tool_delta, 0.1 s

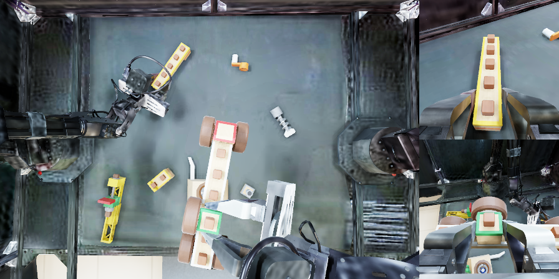R 2 324 -102, -86 50 15, 18 1 98, 31. L -155 674 212, 46 51 73, 84 0 -54, 31. Camera 700, -2 100 4, 100 2 0

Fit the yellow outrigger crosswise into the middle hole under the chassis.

R500500500500500500469 L527522484491500500469
